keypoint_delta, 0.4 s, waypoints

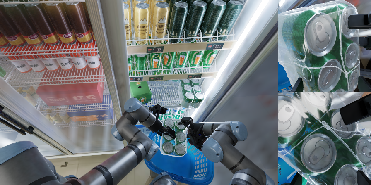R 250 795 327, -45 82 35, -52 -57 64, 88. L 162 792 288, 64 74 -21, 63 -66 -42, 88. Camera 890, 0 80 60, 100 0 0

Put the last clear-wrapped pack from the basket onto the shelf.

R496493508497498504502502498 L501489502503498507504498509
